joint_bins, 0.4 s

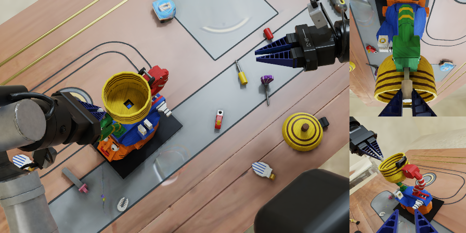R joints -16 -44 -40 -109 -111 83 -106, 397 -257 273, 57 81 -12, 71 -56 -42, 20. L joints -101 48 -51 -44 112 94 -35, 512 84 258, 6 -53 -85, 99 13 -1, 13. Camera 142 183 1201, 26 -21 -94, -63 -78 0

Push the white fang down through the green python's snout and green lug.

128 128 128 128 128 128 128 49 133 128 128 125 128 125 134 0
